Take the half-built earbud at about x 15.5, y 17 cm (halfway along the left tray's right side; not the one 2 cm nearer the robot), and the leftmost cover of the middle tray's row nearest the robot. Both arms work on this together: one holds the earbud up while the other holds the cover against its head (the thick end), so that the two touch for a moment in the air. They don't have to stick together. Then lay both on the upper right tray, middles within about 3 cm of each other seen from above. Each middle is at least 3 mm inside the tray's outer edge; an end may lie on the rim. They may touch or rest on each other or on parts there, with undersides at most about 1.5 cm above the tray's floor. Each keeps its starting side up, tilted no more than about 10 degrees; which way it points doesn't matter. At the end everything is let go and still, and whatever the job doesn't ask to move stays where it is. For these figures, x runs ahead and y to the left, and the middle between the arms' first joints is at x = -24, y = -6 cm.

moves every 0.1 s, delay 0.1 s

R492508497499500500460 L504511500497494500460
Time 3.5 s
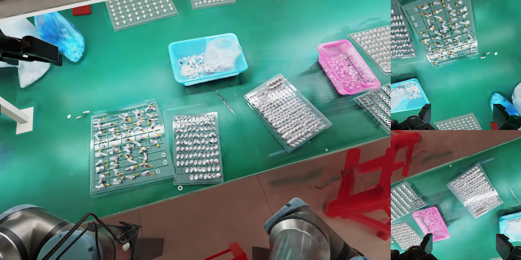C565 R604591318502588547400498508088 L421589330503588548400501505087

R484517495497500500460 L508522499495487499460
R468533490495500499460 L515545499490475499460
R456547485493501499490 L521563498486464498490
R446557482491501499460 L526577498482456498460
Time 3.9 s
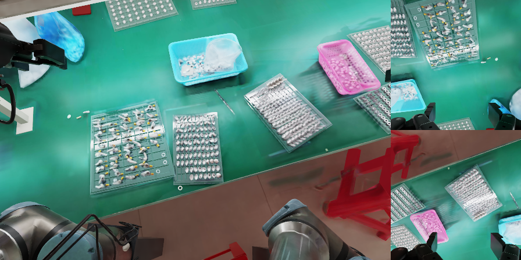C565 R600594317502589545400498508069 L422594330499590544400502495069

R440563479490501498460 L529585497480451498460
R437566478489501498468 L530589497479448498470
R435568478489501498468 L531591496479447498470
R435568477489501498475 L531592496479447498477
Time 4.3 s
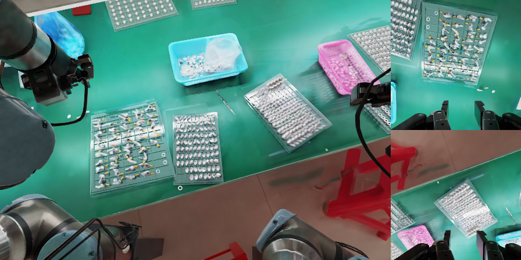C565 R586609313503593538400500509033 L429613330488596526410500457034

R434569477490501498489 L532592495479447498489
R434569477490501498500 L532592495479447498500
R435570477489501498500 L533592496479446498500
R435569477489501498500 L533592496478446497500
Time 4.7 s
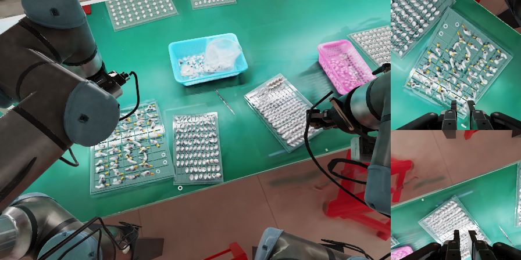C565 R570626307505596529400502509015 L437636329484599502437491423018

R435569477489501498500 L533592496478446497500
R434569477489501498500 L534592496478446497500
R434570476489501498500 L534592496478447497500
R434570476489501498500 L531586504482455498500
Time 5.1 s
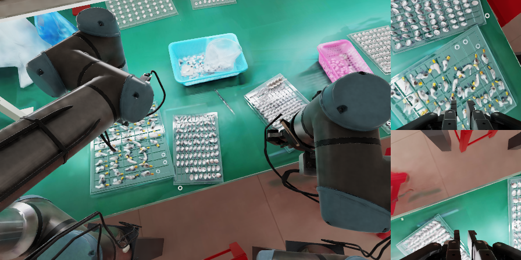C565 R555642302506598520401504510015 L445658328491597478476477406018

R434570476489501498500 L529579511485464498500
R445559479491500499500 L522563515490476499500
R455547483493500499500 L517548517494486499500
R471532488495500499500 L511531514497493500500
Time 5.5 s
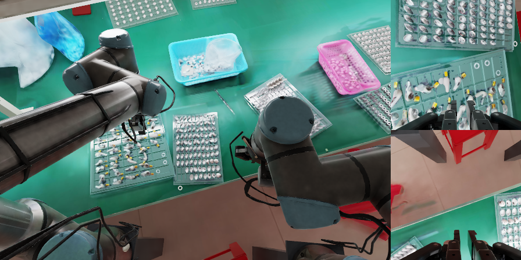C565 R540658297507599511401506510015 L452677330502593464506464407018

R482519493 L507518510499497500500
R491510496 L504510506
R495505498 L502505503
R498502499 L501502502
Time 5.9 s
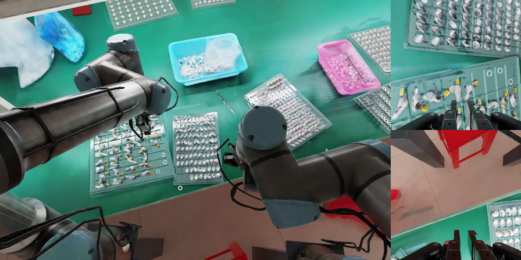C565 R534664295508599508401507510015 L454682332504593463510463408018

hold
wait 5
L500506499
L499511497
L500514496
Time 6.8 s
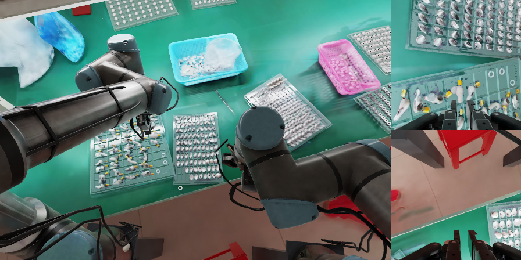C565 R534664295508599508401507510015 L454683333504593463510463408018

L499516494
L500514494
L500513494
L500510495
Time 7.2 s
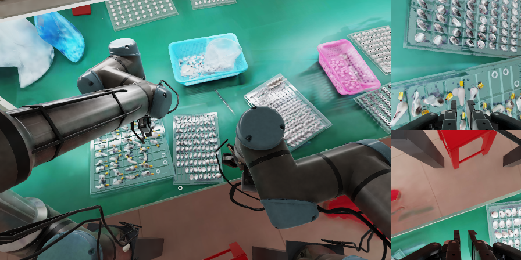C565 R534664295508599508401507510015 L454686332504593463510463408018

L500509496
L500506497
L499504498
L499503498500500500482
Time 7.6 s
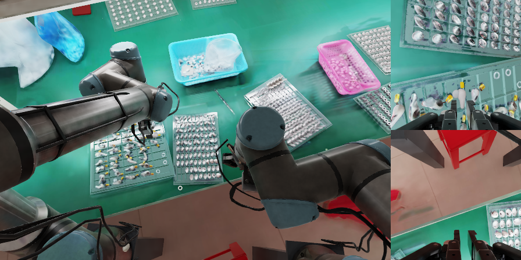C565 R534664295508599508401507510015 L455688332504593463510463408018

L499502498500500500482
L499501498500500500482
hold
L500500499499500500492
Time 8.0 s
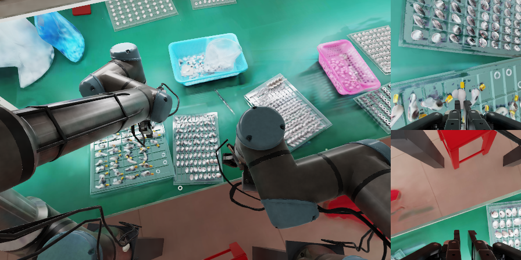C565 R534664295508599508401507510015 L454689331504593463510463408008

L500500500500500500492
L500500500500500500492
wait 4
R490504500 L500495502
R481507501499500498500 L500489504
R462514502497500496500 L502481509500502494492
R447519503496500494500 L505474515500504488492
R435524503495500493500 L510474518500507479492
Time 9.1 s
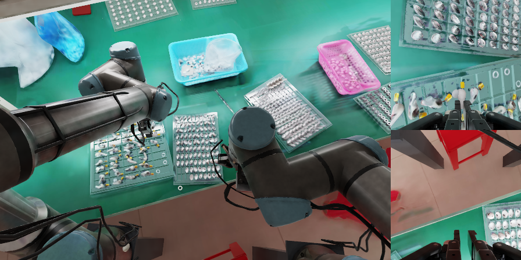C565 R530666295509599506401509510015 L454687332505593463509462408007

R427526504494500492500 L514476519500510472492
R423529504494500492500 L517479520501512466492
R422530503494500492500 L519482519501513463492
R429533503495500493500 L517485517501511466492
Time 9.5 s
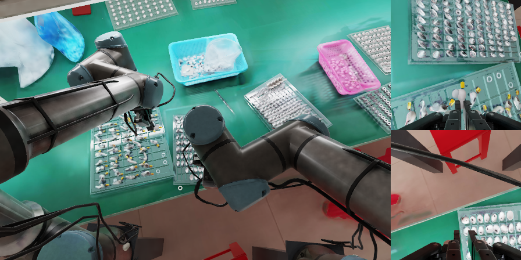C565 R513672296516599502402515510015 L457681336521590461494462408007

R436535502497500495500 L515487515501510470492
R450531502498500497500 L510491511501507479492
R463527501 L506494508500504486492
R476518501 L504497505500502492492
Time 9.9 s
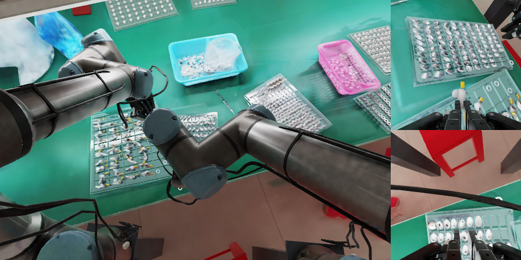C565 R498680297520598498402520509015 L461678339540582459477466409007

R485512501 L502498503500501496492
R492506501 L501499502
R496503500
R498501500
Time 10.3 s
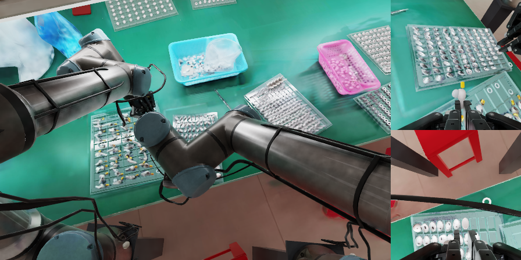C565 R493683297521598498403521509015 L462678340543580459474467409007

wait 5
R500503499
R500505497
R499510494500501500500
R500514491
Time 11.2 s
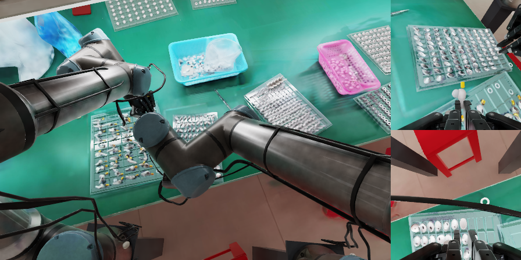C565 R493684297520598498403520509015 L462678340543580459474468409007

R500515492
R500515493
R500512495
R501510497
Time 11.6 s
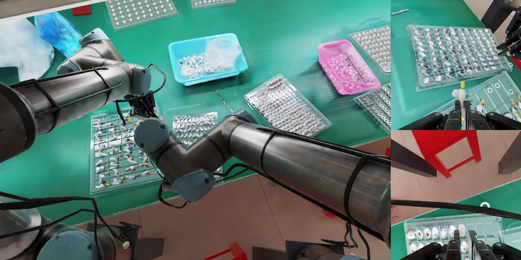C565 R492687295520598498403520510015 L462678340543580459474467409007

R501508498
R501506499
R501505499
R501504499
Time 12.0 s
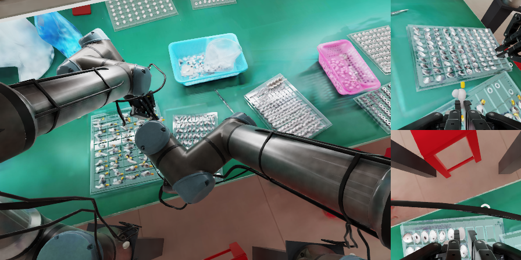C565 R492689295520598498403520510015 L462678340543580459474467409007

R501503499
R501502499
hold
hold
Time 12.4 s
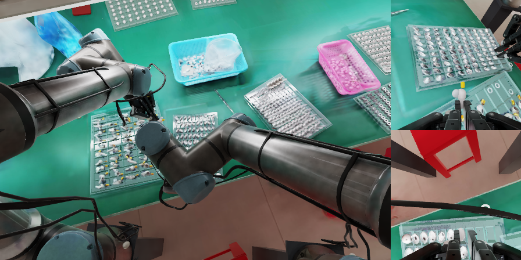C565 R492690294520598498403521510015 L462678340543580459474468409007

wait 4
R500500500500500500485
R500500500500500500485
R500500500500500500485
hold
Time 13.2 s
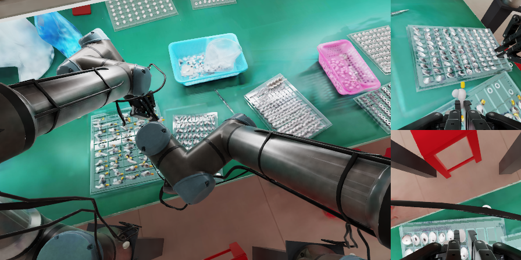C565 R493690294520598498403521510010 L462678340543580459474468409007

R500500500500500500495
R500500500500500500495
R500500500500500500495
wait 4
R500495500 L503500499
R500491500 L505499498
R501481504501495501495 L513498497
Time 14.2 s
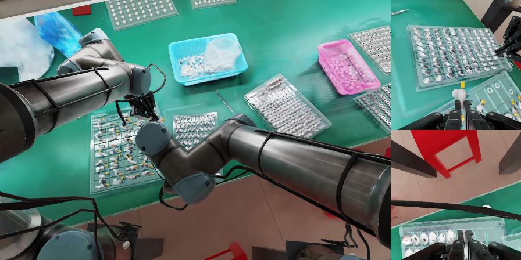C565 R493690294521598498403521510006 L462678340543580459474468409007

R501472510502490503495 L520497495
R504467520504478507495 L526496494
R507465529506468510495 L530496493
R510465536507459512495 L531495492
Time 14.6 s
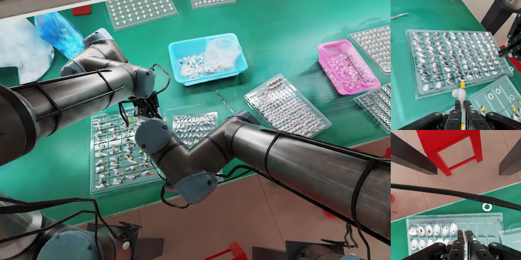C565 R493684296518598501402518502006 L466677339543580459474468409007

R511465540508454514495 L532495492
R512465542509451515495 L532495492
R512465543510450515495 L533495492
R512465543510449516495 L533495492
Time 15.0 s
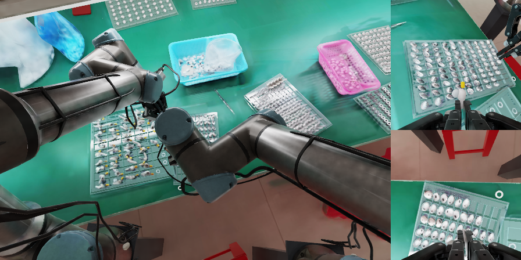C565 R495676305505599510406508467006 L473676338543580459474468409007

R512465543510449516495 L533495492
R512465543510449516495 L533495492
R512464543510449516495 L533495492
R511468543510449515495 L533495492
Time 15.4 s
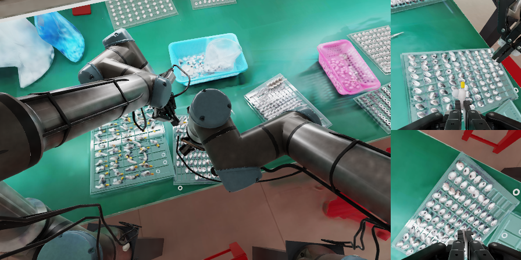C565 R498668315485598515428500431006 L481675336543580459474468409007

R509471543510449515495 L533495492
R503487542508452514495 L531495492
R498502540506454512495 L529496493
R495511532504463509495 L523497494
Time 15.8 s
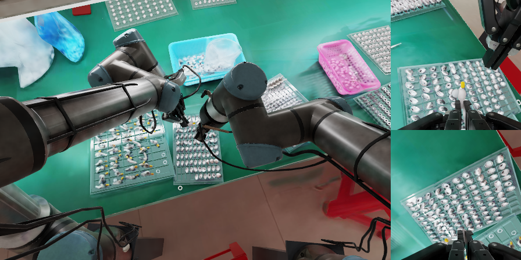C565 R500662325467594512463499407006 L489674334543580459474468409007

R494514525503472507495 L518497495
R496511517502482505495 L511498497
R497507510501489503495 L507499498
R499503506501494502495 L504500499
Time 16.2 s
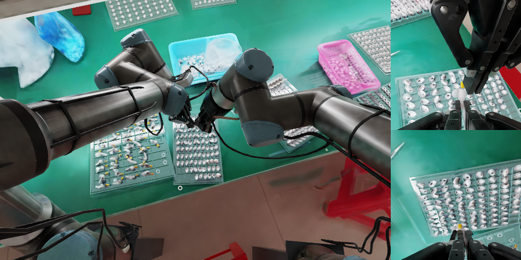C565 R499665332459591505488500401006 L494673333543580459474468409007

R500501504 L502500499
R500500502
hold
hold
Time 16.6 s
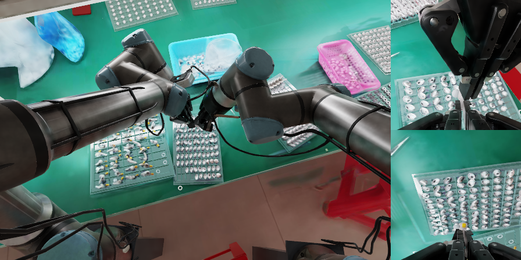C565 R498666333458591503492500400006 L494673333543580459474468409007

hold
hold
R501503499
R502507498
R501508498
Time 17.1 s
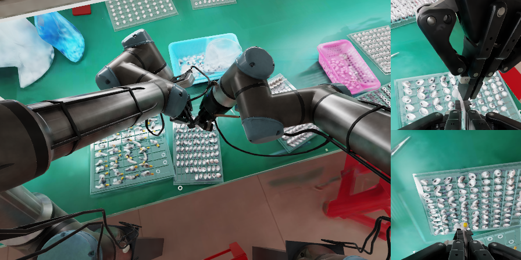C565 R498666333458590504492500400006 L494673333543580459474468409007

R500509498
R499507498
R499506499
R499504499
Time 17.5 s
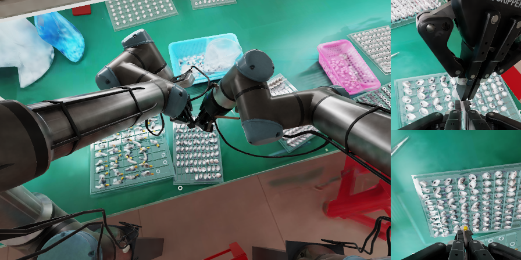C565 R499667333458590504492501400006 L494673333543580459474468409007

R499503499
R499502498
R499502498
R499501498
R499501498
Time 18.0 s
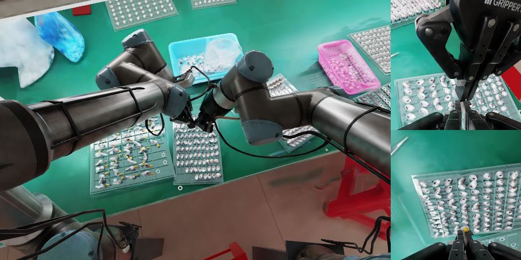C565 R498668333458590504492501400006 L494673333543580459474468409007

R499501498
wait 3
R503496499
R506491499
R520487499499500497495
R534483501500500496495
R556487504501501492495 L503500501
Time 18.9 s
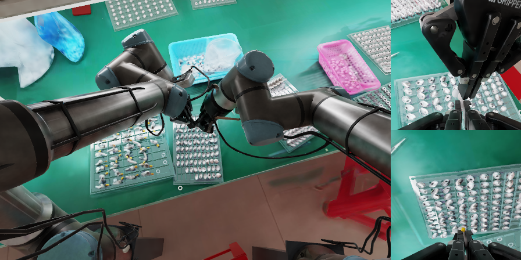C565 R500667332458591503492500400005 L494673333543580459474468409007

R572493505501501489495 L505500501
R585499505501501486495 L514499501
R592503504501500485495 L521500501
R596505504501500484495 L530500501
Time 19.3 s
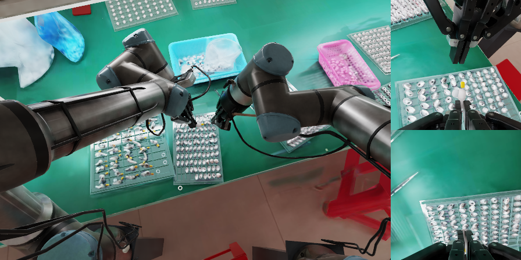C565 R515665333466594504491501400005 L496672333544580459474468409007

R598506504501500484495 L536500501
R599506504501500484495 L541500502
R599507504501501484495 L543500502
R599507504501501484495 L545500502
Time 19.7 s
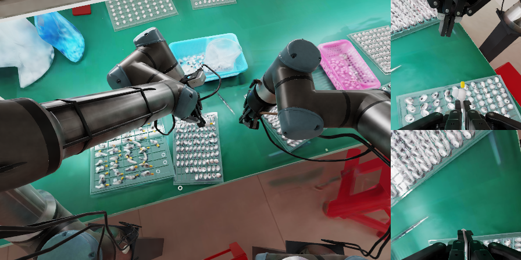C565 R538667334479598504492503400005 L504672333544580459474468409007

R599507504500501484495 L546500502
R597510505500500484495 L546500501
R595513506500500485495 L546500501
R580525509501500489495 L546500501
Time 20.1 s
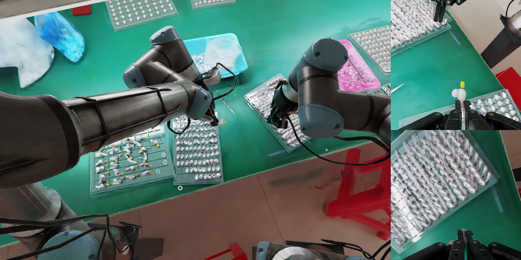C565 R562669335492600505492504400005 L515672334544580459474468409007

R567537511500500492495 L546500502
R548537511500500495495 L546500502
R534534510 L546500502
R522526507 L546500502
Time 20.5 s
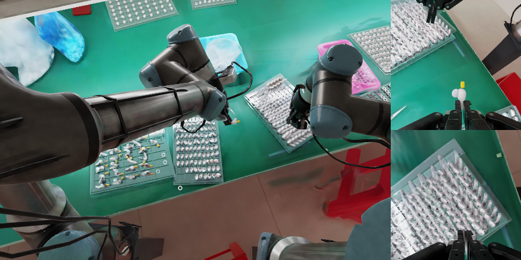C565 R578677337500600505492505400005 L526671334544580459474468409007

R513519504 L546500501
R508513502 L544500501
R505509501 L542500501
R503506501 L537500501
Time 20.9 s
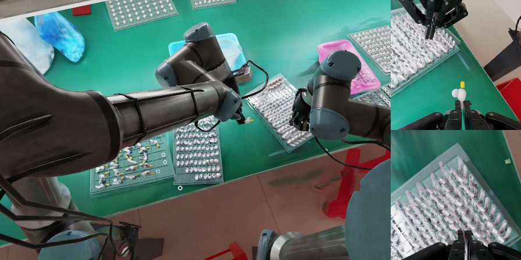C565 R582682338501600505492505400005 L537671335544580459474468409007

R502504501 L532501501
R502503501 L524501501
R502501501 L518501501
R502501501501500500517 L511502500
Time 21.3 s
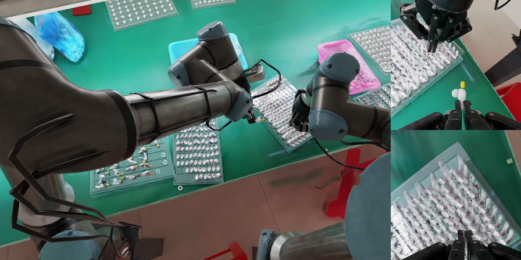C565 R582684338501600505492505400005 L545670335544580459474468409007

R502500501501500500517 L507502500
R502500501501500500517 L503502500
R501499501500500500517 L502502500
R501499501500500500509 L501502500
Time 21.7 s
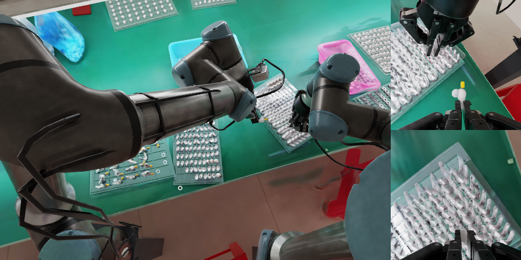C565 R582684339501600505492505400017 L547670335544580459474468409007

L500502500
L500502500
hold
hold
hold
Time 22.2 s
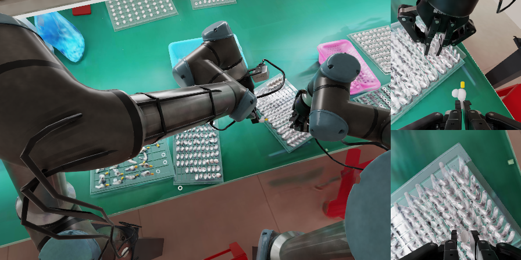C565 R582684339501600505492505400022 L547671335543580459474468409007

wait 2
R500493499
R500486499
R510470496500500502500 L505500501501500503493
R520457494500500504500 L510500502501500506493
R538453488500500507500 L525500506503499514493
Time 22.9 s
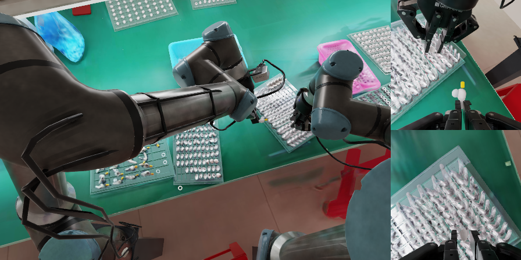C565 R583681338500600505492505400022 L547671336543581459474468409007

R553452484499500509500 L538501509505499521493
R565454480499500511500 L549501511506499527493
R572456478499500512500 L555501512507499531493
R575457477499500512500 L559501513507499533493
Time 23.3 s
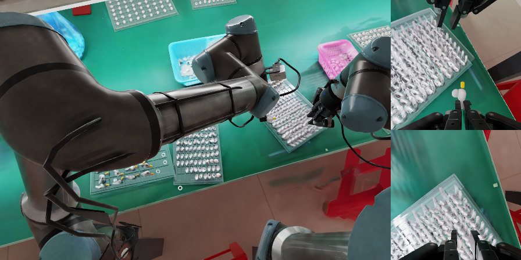C565 R594669335493600504492503400022 L555671338530587462480467408007

R576458476499500513500 L560501513507499533493
R577458476499500513500 L556508513506499527493
R577458475499500513500 L551515512505499521493
R565465479500500511500 L539518509503500513493
